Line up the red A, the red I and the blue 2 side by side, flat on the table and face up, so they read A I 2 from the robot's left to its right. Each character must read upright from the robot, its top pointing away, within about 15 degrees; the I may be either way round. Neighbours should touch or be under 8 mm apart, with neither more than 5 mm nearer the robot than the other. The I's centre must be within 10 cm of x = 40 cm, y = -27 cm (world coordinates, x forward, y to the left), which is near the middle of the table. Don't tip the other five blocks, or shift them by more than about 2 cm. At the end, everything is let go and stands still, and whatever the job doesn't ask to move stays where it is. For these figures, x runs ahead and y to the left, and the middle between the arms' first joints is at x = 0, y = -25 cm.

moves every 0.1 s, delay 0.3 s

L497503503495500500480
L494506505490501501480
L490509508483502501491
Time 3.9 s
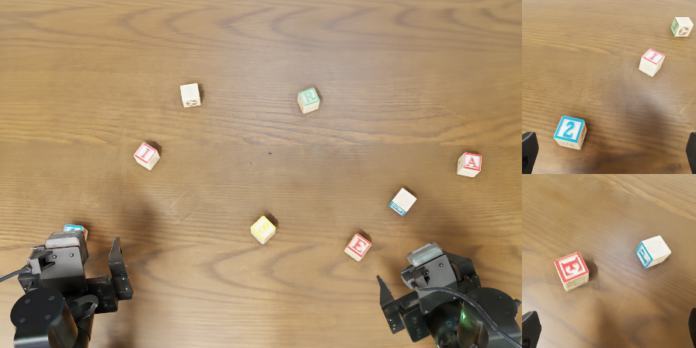C571 R557707282476559577590484541090 L440700289493548587600498509090

L489504511482504501500
L490496515483506501500
L490495518484507502500
L489495518484507502500
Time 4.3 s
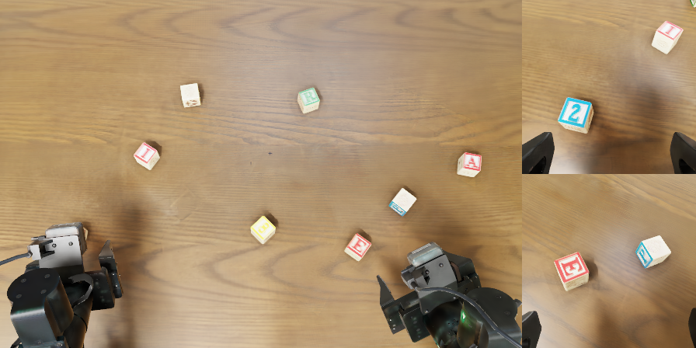C571 R557707282476559577590484541090 L436708289492566575599499511071

L487495519484507502500
L487494518484507502500
L488495517484506501500
L491492514492505502500
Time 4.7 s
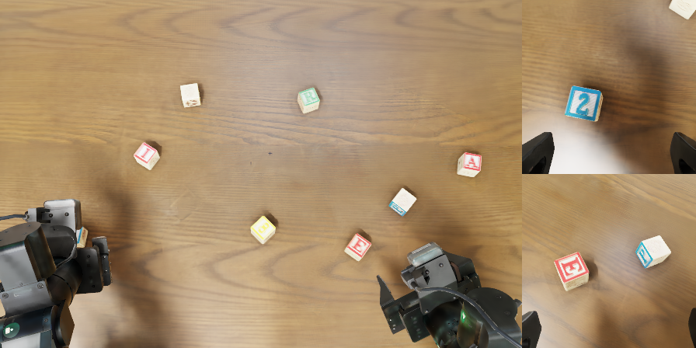C571 R557707282476559577590484541090 L433711292495583556600502506071

L489493514491504502500
L488493512490503502500
L488493514491502502500
L488494512489503502500
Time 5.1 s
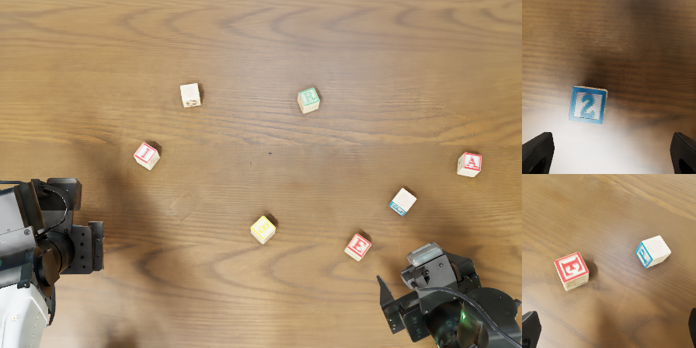C571 R557707282476559577590484541090 L432713294499592539600501500071

L488494512487503502500
L489494513491503503500
L490494512490503503500
L491494511487504502500
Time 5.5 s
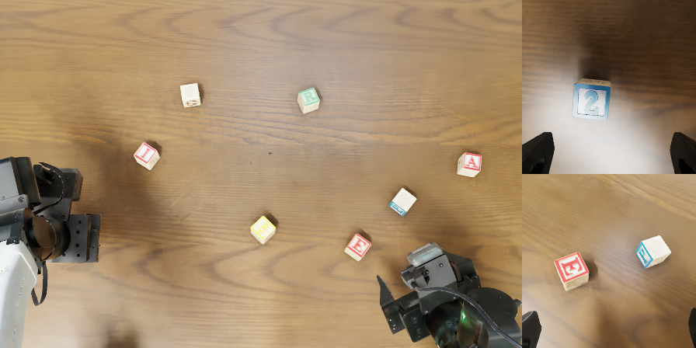C571 R557707282476559577590484541090 L431713295501598521600500497071

L491495512487504501500
L492496512489505501500
L494495511495504502500
L496495511499503502500
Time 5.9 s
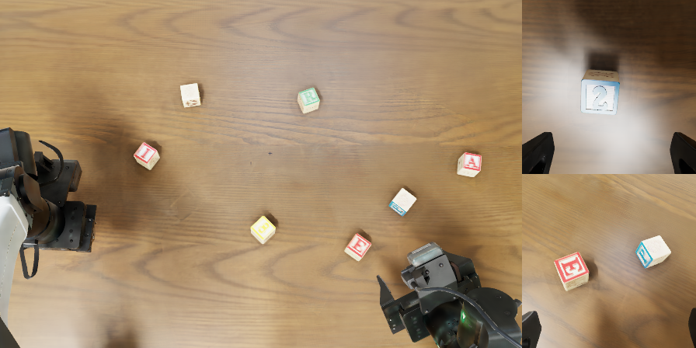C571 R557707282476559577590484541090 L429714295502600504600498495071

L497494509501502502500
L497495509
L497496509
L498496509
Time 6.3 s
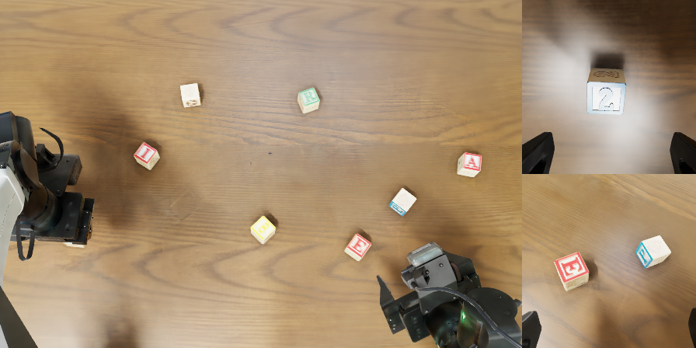C571 R557707282476559577590484541090 L428714296501600498600499493071

L499497507
L499498504
L499499502
hold
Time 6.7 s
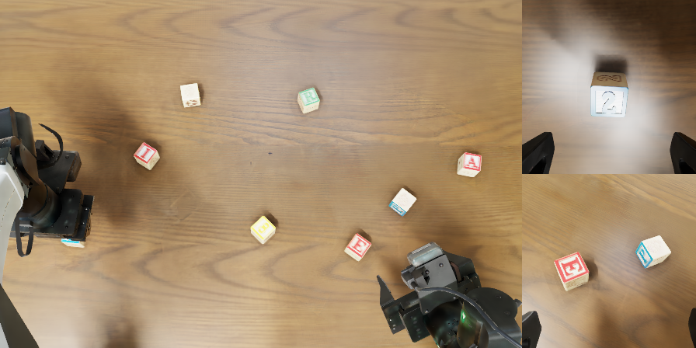C571 R557707282476559577590484541090 L427713298500600499600499492071

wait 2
L500510501500502500500
L500520502500503500500
L501519499
L503523491497502499500
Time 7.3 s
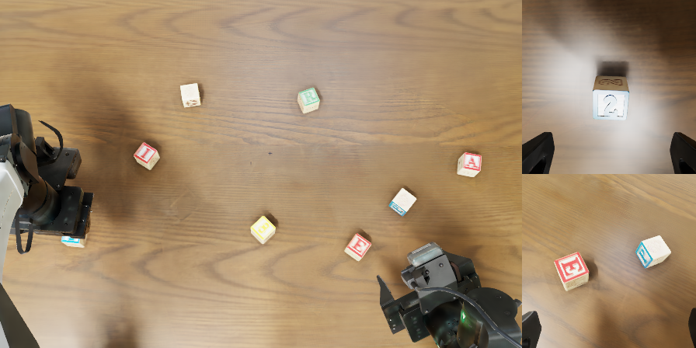C571 R557707282476559577590484541090 L427713299500600499600500492071

L503523490497501499500
L504523490497500499500
L504521489497500499500
L504518490497500499500
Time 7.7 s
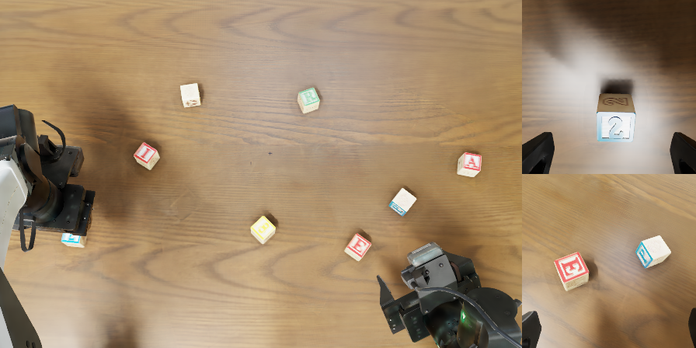C571 R557707282476559577590484541090 L426718301499600501599501489070

L504517490497500499500
L504517490497500499500
L503514489497500499500
L503514489497500499500
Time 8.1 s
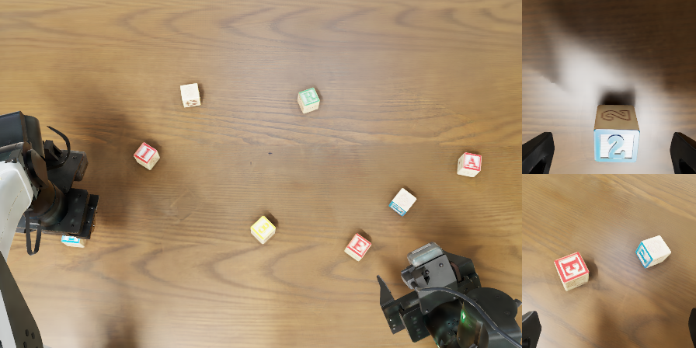C571 R557707282476559577590484541090 L427722301499600501599501489070

L503515490
L503514489
L504511489497500499500
L503509490
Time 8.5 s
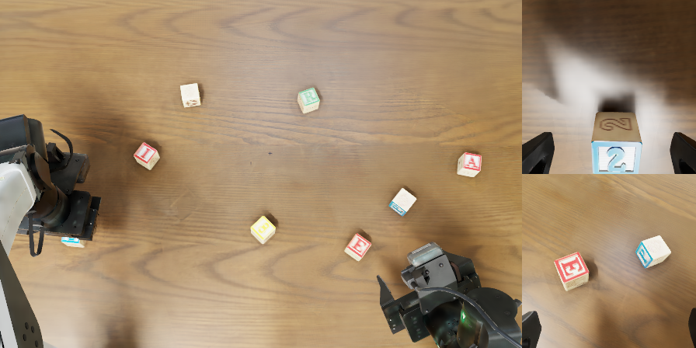C571 R557707282476559577590484541090 L427724301499600501599501489070

L503508490
L503508490
L503508490
L503505492
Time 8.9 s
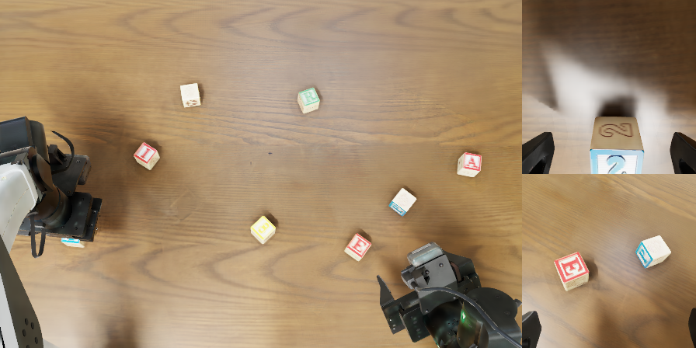C571 R557707282476559577590484541090 L427725301500600501599501489070

L502503496
L501501498
hold
hold
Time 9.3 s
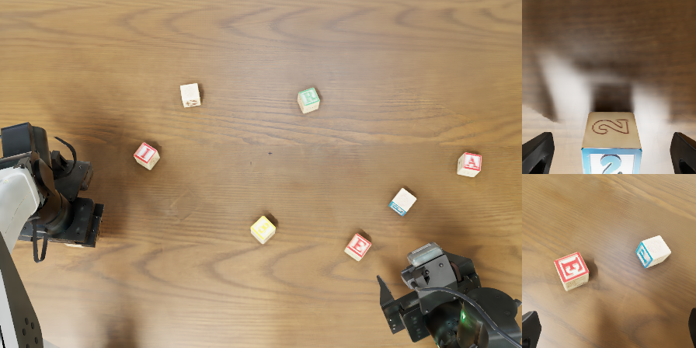C571 R557707282476559577590484541090 L427727298500600498599500489070

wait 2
L500500500500499500460
L500500500500499500460
L500500500500499500471
L500500501500500500488
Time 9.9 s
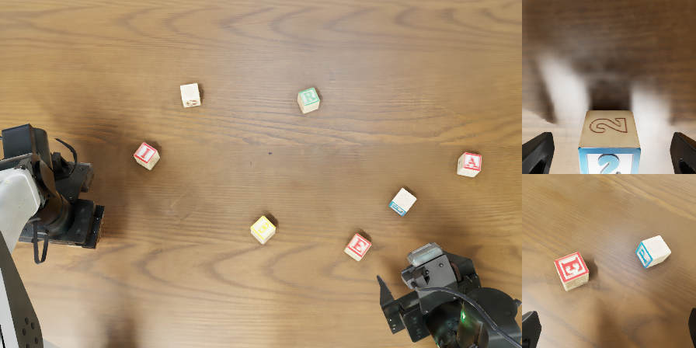C571 R557707282476559577590484541090 L427727298500600498599500489049

L500500500500500500490
L500500500500500500491
L500500500500500500491
L498486507506500502490
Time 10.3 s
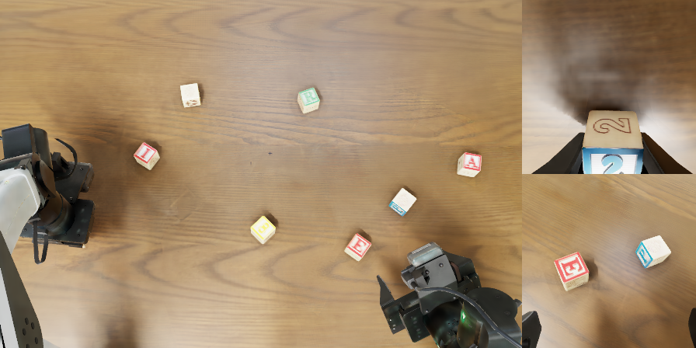C571 R557707282476559577590484541090 L427727298500600498599500489030

L496472513512500503490
L506463515512499503490
L517461514508499502490
L528469514503498500490
L531472522504496501490
L534474524505494501490
L535477523504493500490
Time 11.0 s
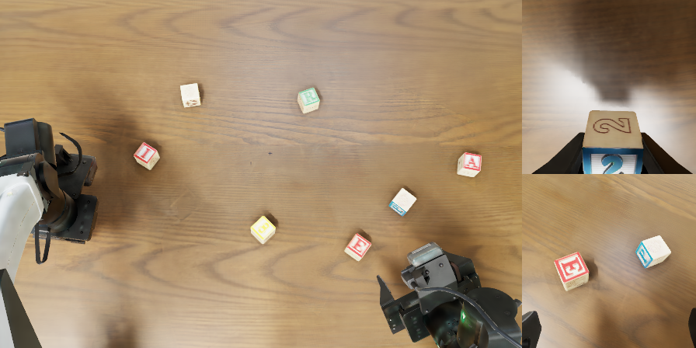C571 R557707282476559577590484541090 L433719300499600503599502486030

L535481521503492500490
L536484521502492500490
L537488520501493500490
L538489520501493500490
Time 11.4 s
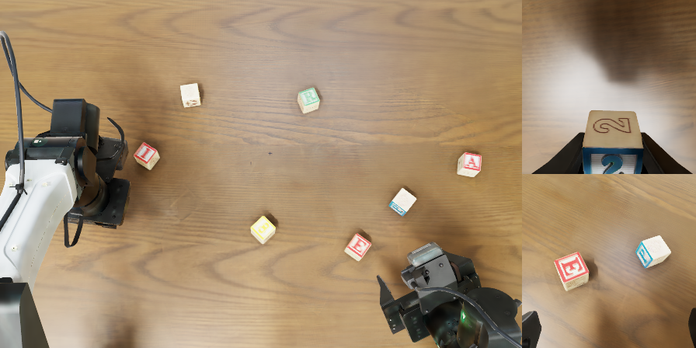C571 R557707282476559577590484541090 L446713305498600505599502486030

L538489520501492500490
L539490520501492500490
L539491520501492500490
L539492520501493499490
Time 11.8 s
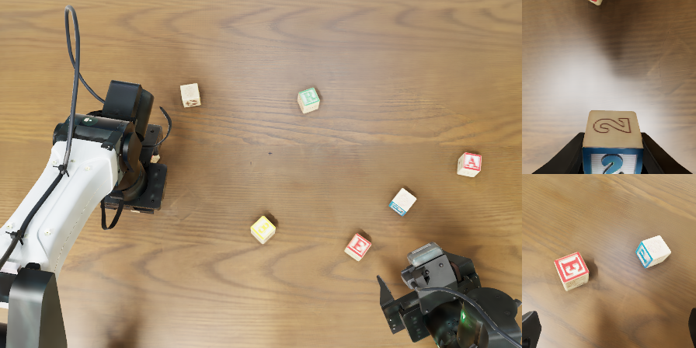C571 R557707282476559577590484541090 L460711309498600503599502488030

L539493520501493499490
L540493519501493499490
L541495519501494499490
L541495519501494499490
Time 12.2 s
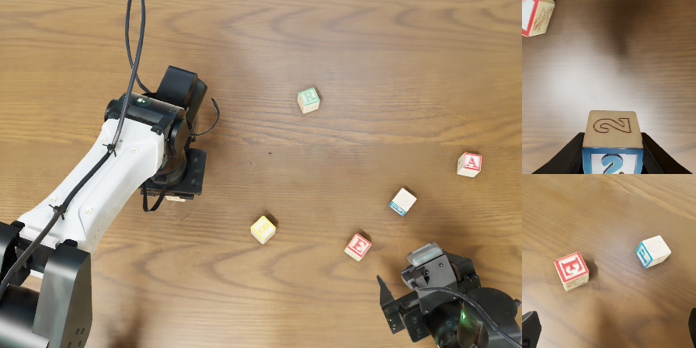C571 R557707282476559577590484541090 L473711314498600503600502490030

L541497519501494499490
L541498518500494499490
L541500518500494499490
L542501518500494499490
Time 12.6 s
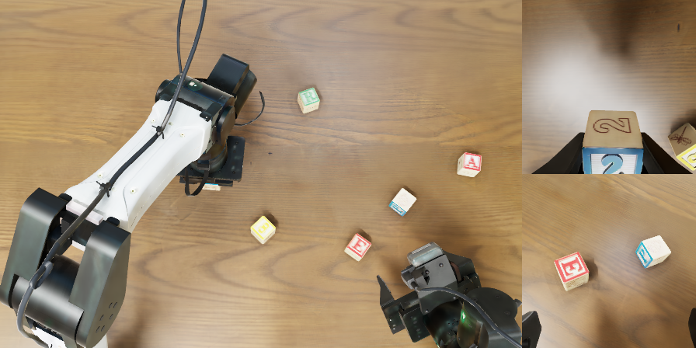C571 R557707282476559577590484541090 L487711318498600502600502492030

L542503517500494498490
L542505517500495498490
L541509516500495498490
L538511514500495498490
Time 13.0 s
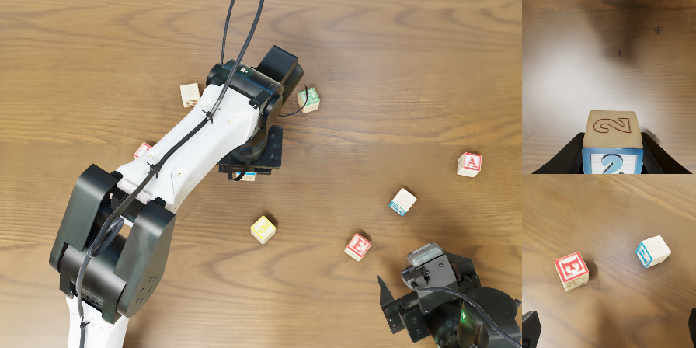C571 R557707282476559577590484541090 L501713322497600501600503495030

L527508510500495499490
L520508508499496499490
L516509508500496498490
L515510508500497498490
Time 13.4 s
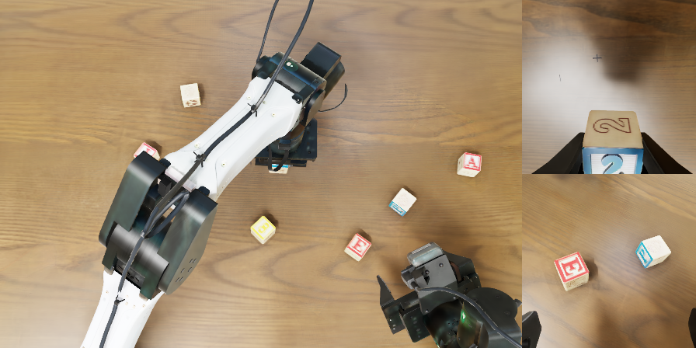C571 R557707282476559577590484541090 L513718326497600500600503497030

L511508505499497498490
L510506505500497498490
L508505505500497497490
L508504506500498497490
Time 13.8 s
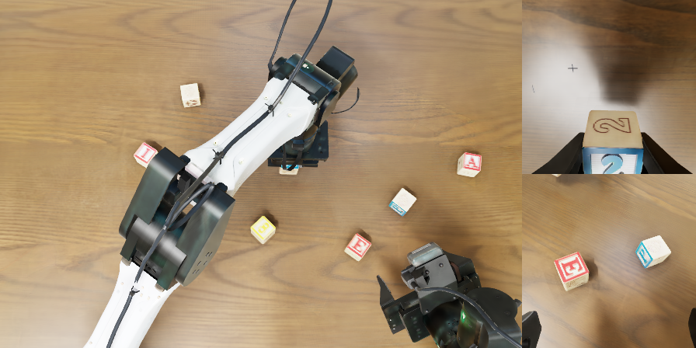C571 R557707282476559577590484541090 L516722327496600499600504499030

L507506504
L506507504
L506507504
L504509502
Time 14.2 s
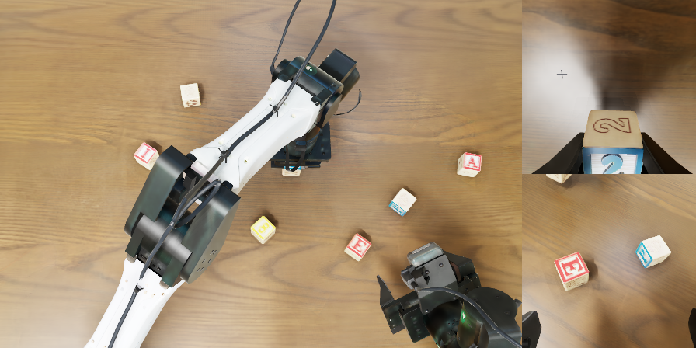C571 R557707282476559577590484541090 L516724327497600498600503500030

L503508501
L501507499
L501506498
L501506498
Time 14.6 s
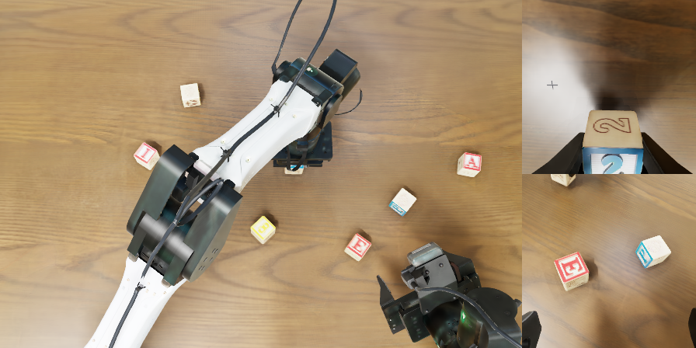C571 R557707282476559577590484541090 L518725328498600500600502500030

L500506498
L500506498
L500505498
L500503499
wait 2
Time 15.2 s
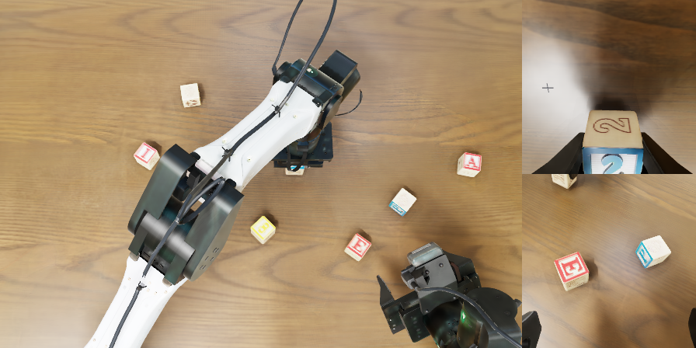C571 R557707282476559577590484541090 L518726328498600499600502500030

hold
hold
L500499501501500500540
L500498501501500500540
L501490502502500499523
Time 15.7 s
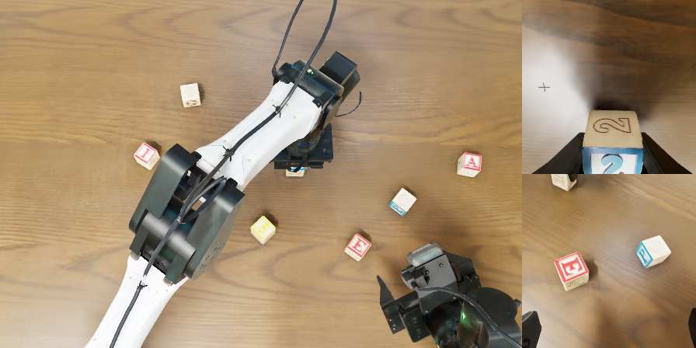C571 R557707282476559577590484541090 L518726328499600498600501501030

L502481503504500498500
L504467506507500496500
L505453508509500493500
L500445507509506494500
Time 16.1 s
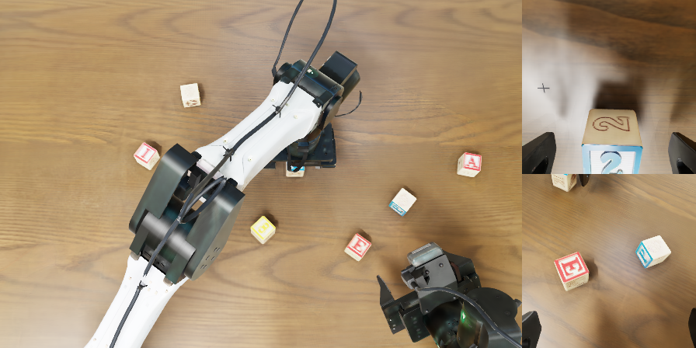C571 R557707282476559577590484541090 L518726328499600499600501501068

L494441506508511495500
L485450505506519497500
L478458507506524498500
L471464509506527499500
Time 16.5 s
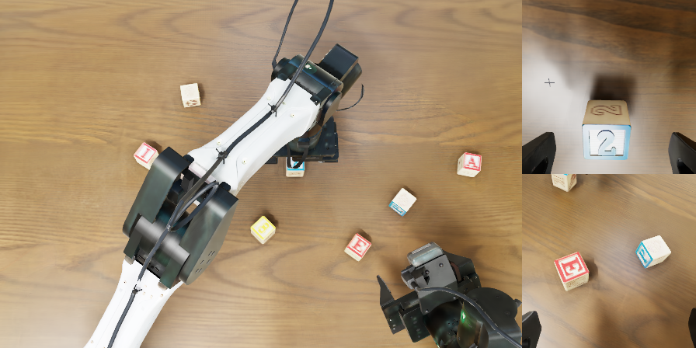C571 R557707282476559577590484541090 L518718328502600502600498498068

L465468507505529500500
L464472504504530500500
L464475503504531500500
L465477503504531500500
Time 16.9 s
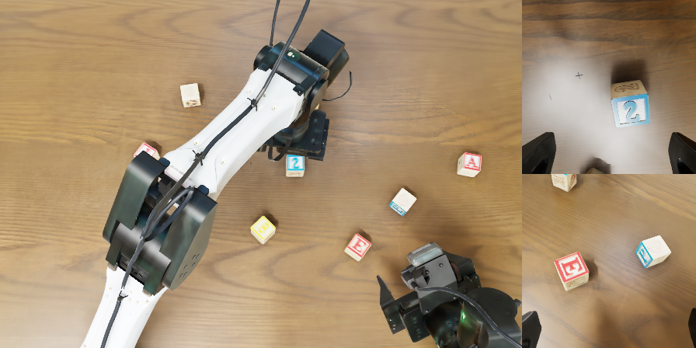C571 R557707282476559577590484541090 L511712330502600503597498476068

L466477504504532500500
L466479504504532499500
L466480504504532499500
L466481505505532499500
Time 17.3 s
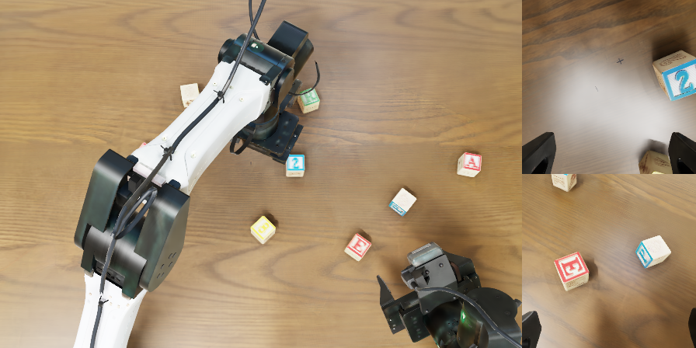C571 R557707282476559577590484541090 L500711330501600501587500451068

L467481505505532499500
L467482504505532499500
L467483504505532499500
L466484504505532499500
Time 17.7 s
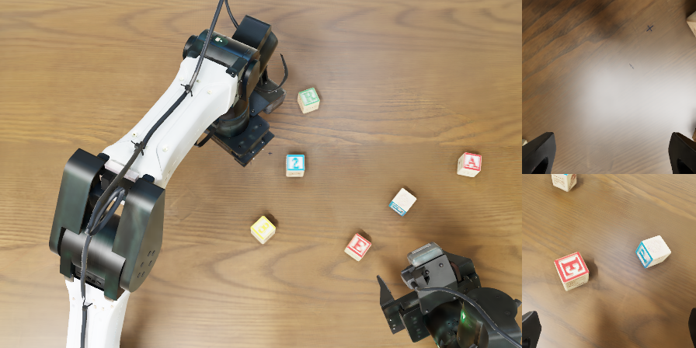C571 R557707282476559577590484541090 L489710330500600499570499429068

L466485504504532499500
L466485504504532499500
L467486504504532499500
L469487504505532499500
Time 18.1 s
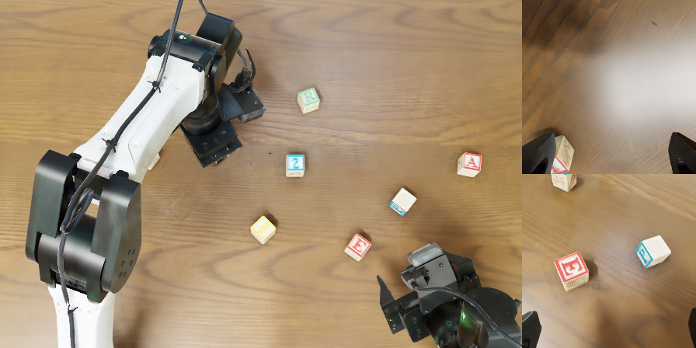C571 R557707282476559577590484541090 L479711331500600498548498412068

L470487504505532499500
L472487503504532499500
L474488503504531499500
L483486503505524499500
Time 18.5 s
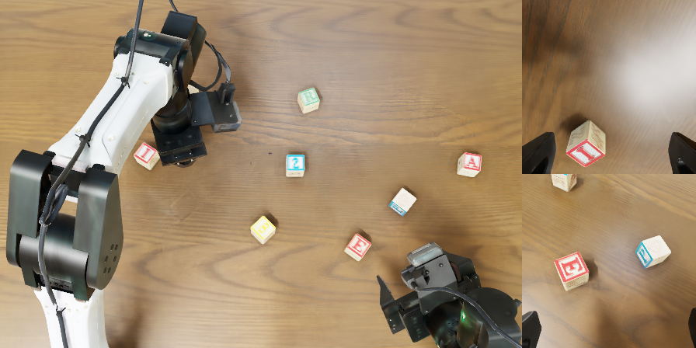C571 R557707282476559577590484541090 L469712331500600497522497402068

L485486503505523499500
L485486503505523499500
L485486503505520499500
L486486503504520499500
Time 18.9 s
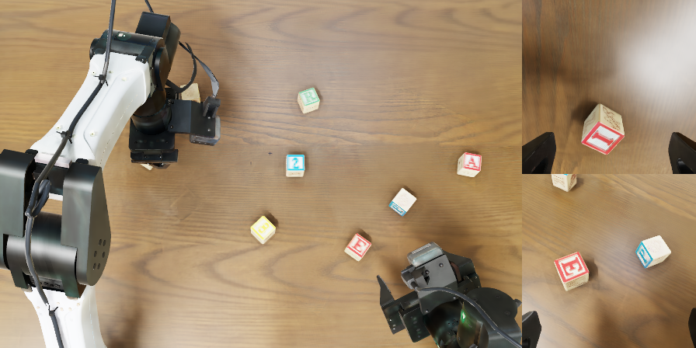C571 R557707282476559577590484541090 L463713331500600496497495400068

L488486503504520499500
L488486503504520499500
L488487503504522500500
L488488502504525500500
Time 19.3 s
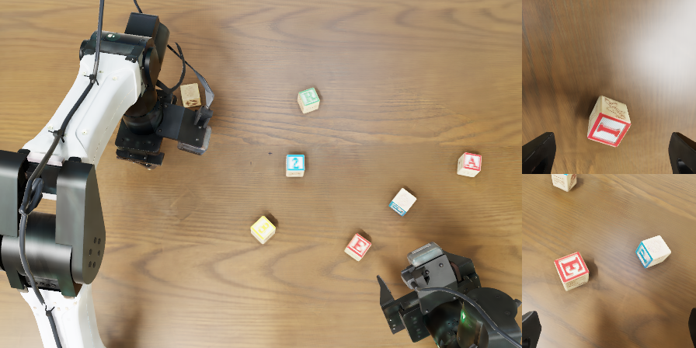C571 R557707282476559577590484541090 L460714332500600495479495402068

L490488502503525500500
L490488502503523500500
L492488502504516500500
L493488503504510500500
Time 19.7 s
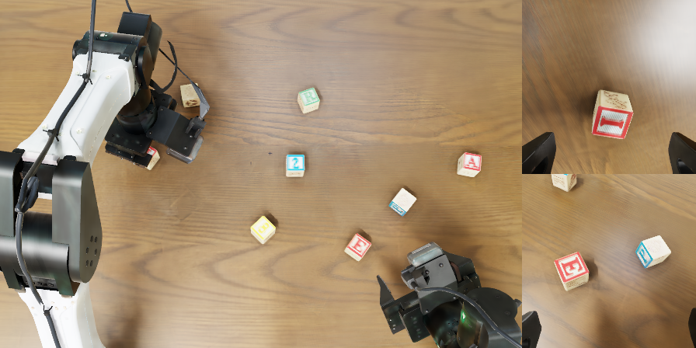C571 R557707282476559577590484541090 L458714332500600495459495409068

L493488502503505500500
L493488502503503500500
L494487502504502500500
L494487503504502500500
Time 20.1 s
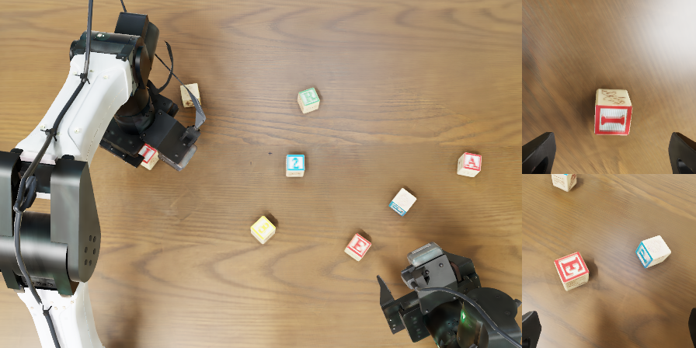C571 R557707282476559577590484541090 L457714332500600495448496414068

L495488502503501500500
L497490501
L499494501
L500497501
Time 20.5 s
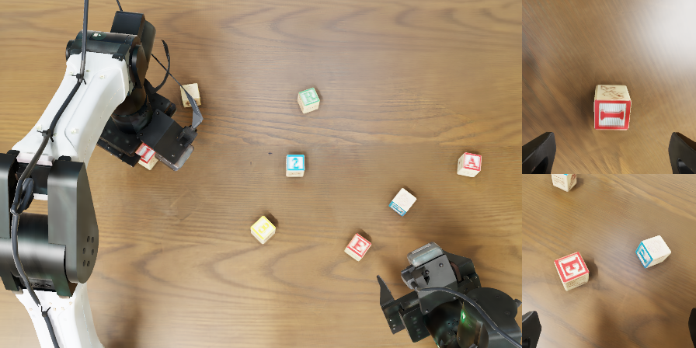C571 R557707282476559577590484541090 L456713332500600497447497415068

hold
hold
hold
L499512500501501500500
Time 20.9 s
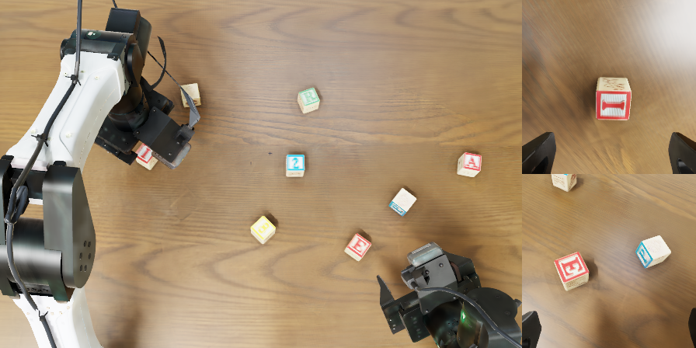C571 R557707282476559577590484541090 L456711333500600498447498415068

L498523499
L497526495499502501500
L498526493497502501500
L498525496
L499525495497501500500
L499526493495500500500
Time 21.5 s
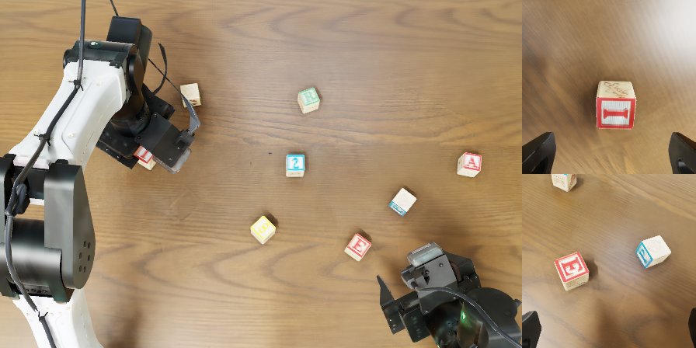C571 R557707282476559577590484541090 L456716333500600501446501416068

L499526493495500500500
L499527493495500500500
L499529492494500500500
L499526491494500501500
